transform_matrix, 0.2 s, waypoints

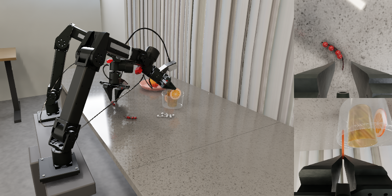R 525 -56 106, 78 -13 -62, 16 99 0, 3. L 294 152 13, -14 -10 -99, -60 80 0, 31. Camera -31 -1004 457, 38 86 -34, 91 -41 0
right matrix: -0.607 0.164 0.777 0.525 0.105 0.986 -0.127 -0.056 -0.788 0.005 -0.616 0.106; gripper: 0.003
left matrix: -0.787 -0.602 -0.138 0.294 -0.593 0.799 -0.102 0.152 0.172 0.001 -0.985 0.013; gripper: 0.031

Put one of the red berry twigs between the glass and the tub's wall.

right matrix: -0.608 0.160 0.777 0.525 0.103 0.987 -0.123 -0.056 -0.787 0.006 -0.617 0.097; gripper: 0.000
left matrix: -0.788 -0.601 -0.136 0.295 -0.592 0.799 -0.103 0.152 0.170 -0.001 -0.985 0.011; gripper: 0.030
